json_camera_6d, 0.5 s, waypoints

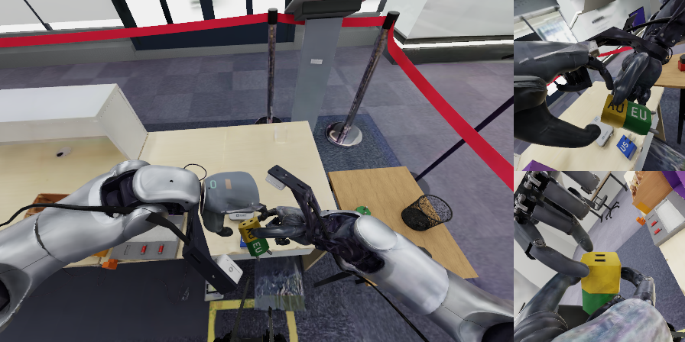R -6 128 419, -91 41 -6, -7 -1 100, 41, tips 72 93 130, 61 146 131, 38 110 68, 21 117 74, -1 120 70. L -21 110 400, 20 57 79, -91 41 -6, 64, tips 54 -73 138, 46 -160 139, 17 -116 74, -1 -125 83, -22 -128 77. Camera 638, -3 -58 -82
{"right": {"position": [-0.006, 0.128, 0.419], "rotation": [-0.410, -0.911, -0.033, -0.069, -0.005, 0.998], "gripper": 0.041, "thumb": [0.072, 0.093, 0.130], "index": [0.061, 0.146, 0.131], "middle": [0.038, 0.110, 0.068], "ring": [0.021, 0.117, 0.074], "little": [-0.001, 0.120, 0.070]}, "left": {"position": [-0.021, 0.110, 0.400], "rotation": [0.357, 0.712, -0.605, -0.912, 0.406, -0.061], "gripper": 0.064, "thumb": [0.054, -0.073, 0.138], "index": [0.046, -0.160, 0.139], "middle": [0.017, -0.116, 0.074], "ring": [-0.001, -0.125, 0.083], "little": [-0.022, -0.128, 0.077]}}

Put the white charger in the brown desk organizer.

{"right": {"position": [-0.006, 0.128, 0.419], "rotation": [-0.410, -0.911, -0.035, -0.070, -0.006, 0.998], "gripper": 0.028, "thumb": [0.072, 0.093, 0.130], "index": [0.061, 0.146, 0.131], "middle": [0.038, 0.110, 0.068], "ring": [0.021, 0.117, 0.074], "little": [-0.001, 0.120, 0.070]}, "left": {"position": [-0.018, 0.123, 0.414], "rotation": [0.356, 0.709, -0.609, -0.913, 0.404, -0.063], "gripper": 0.068, "thumb": [0.054, -0.074, 0.138], "index": [0.046, -0.160, 0.139], "middle": [0.017, -0.116, 0.074], "ring": [-0.001, -0.125, 0.083], "little": [-0.022, -0.128, 0.077]}}
